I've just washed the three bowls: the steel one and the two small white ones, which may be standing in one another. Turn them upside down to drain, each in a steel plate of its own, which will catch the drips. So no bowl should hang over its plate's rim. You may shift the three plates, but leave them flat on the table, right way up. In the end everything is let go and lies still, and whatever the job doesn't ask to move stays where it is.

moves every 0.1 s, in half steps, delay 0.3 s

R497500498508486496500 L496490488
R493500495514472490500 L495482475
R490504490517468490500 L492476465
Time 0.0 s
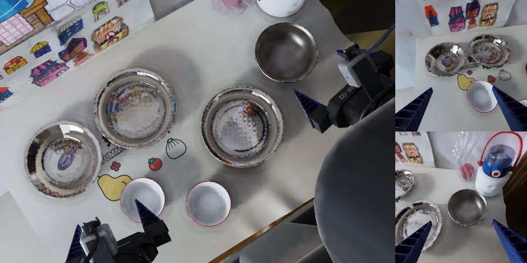C581 R554723309446560560575501567104e628641227 L464724249468560573592501539104e510643148

R484504489517468490500 L490472462
R480506484515468489460 L494482477
R474504482516466491460 L498496492
R470506477516466491460
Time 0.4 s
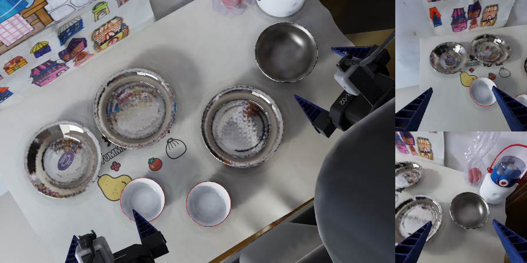C581 R552723308439557555560489579104e633640233 L463720244468560574592500539104e509639145

R469508474517468490460
R463508472517468490463
R462508471517468490479
R458510469517468490493
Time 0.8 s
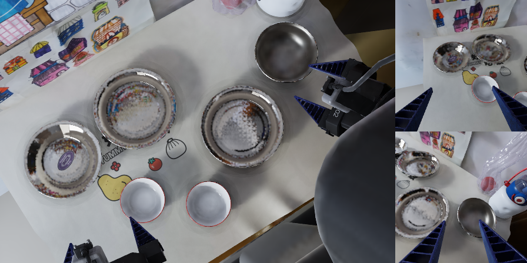C581 R547724304431556546538475589049e636640241 L462719242468560573592501539104e508637142

R458512466516468491500
R455510464516466491500
R453510463517466490500
R451512461517468490500
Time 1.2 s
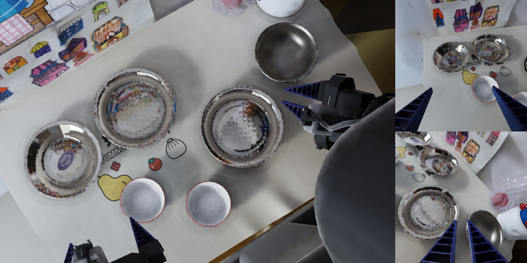C581 R538726297425556536514461591020e636642247 L462719242468560573592501539104e508637142

R450512460517468490500
R450512460517468490500
R449512462517468490500
R450514460517466490500
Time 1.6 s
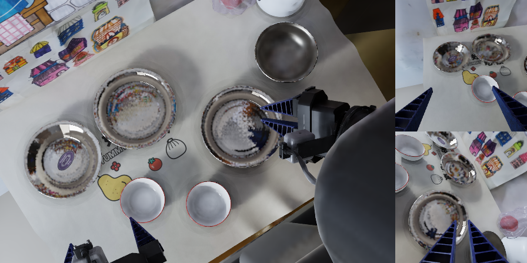C581 R528728290422558524489450586020e633646254 L462719242468560573592501539104e508637142

R448514459516466491500
R450514460517468490500
R450514460517468490500
R449512462516466491500
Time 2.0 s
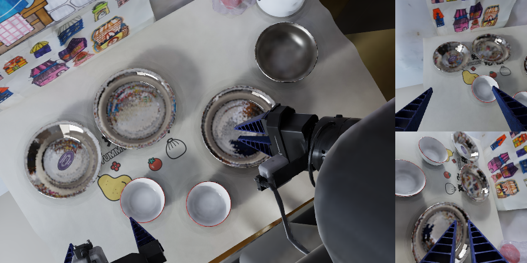C581 R518730281422561513466441573020e628650263 L462719242468560573592501539104e508637142

R452514464517466490500
R453514465517468490500
R456514465517468490500
R458516469517466490500
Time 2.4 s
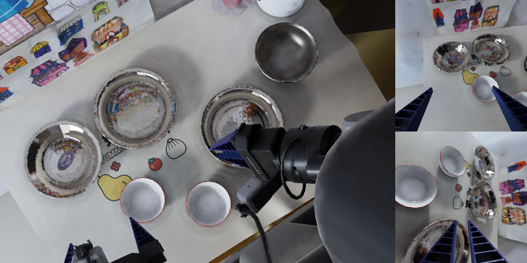C581 R507733273425566502445437555020e618654273 L462719242468560573592501539104e508637142

R460516470517466490500
R465516476518468491500
R470514477517470493500
R482510487511482495500
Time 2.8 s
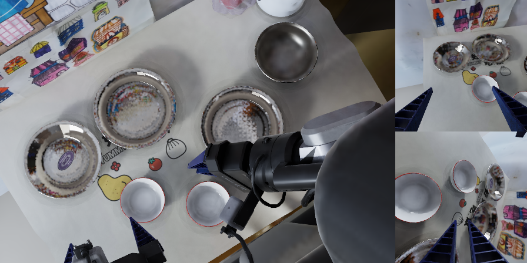C581 R498737266431572493430436532020e605656282 L462719242468560573592501539104e508637142

R485510490509482494500
R486514488511476491500e443484536
R482508490512480494500e443482536
R489508495512482494500
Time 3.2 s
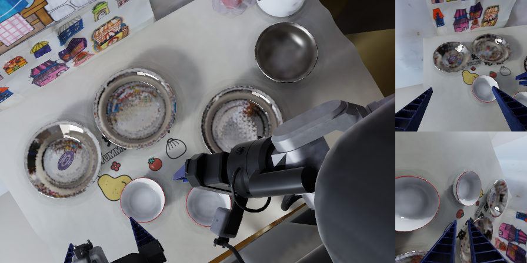C581 R493739262437577488423438512020e594656288 L462719242468560573592501539104e508637142

R493510493511480495500
R492508497511482495500
R495508497508486496500e456480521
R495508497508484496500e451476525
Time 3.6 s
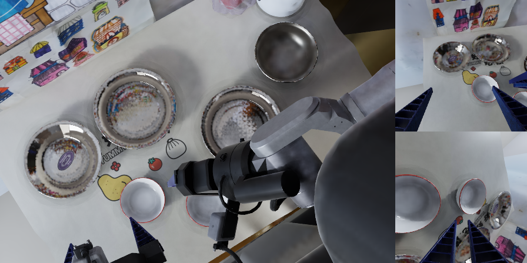C581 R490741260443581485419442495020e584653294 L462719242468560573592501539104e508637142

R496510499512480494500
R496508499512480494500
R497506501508486496500
R501504503504494498500e480488508
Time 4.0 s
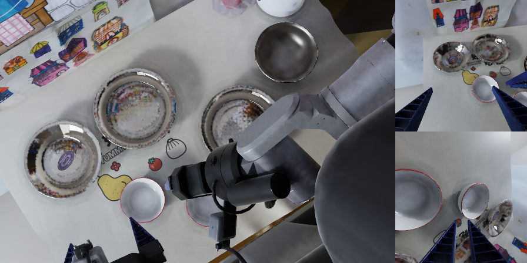C581 R489743259448584484418445482020e576649298 L462719242468560573592501539104e508637142

Re488492506
hold
hold
hold
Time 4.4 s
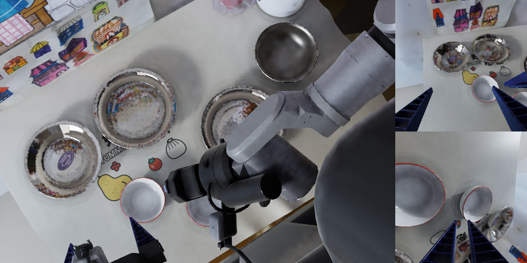C581 R489744259451586483419449473020e570647300 L462719242468560573592501539104e508637142

R489512495
R481524492
R485528494
R491526499
R494520498
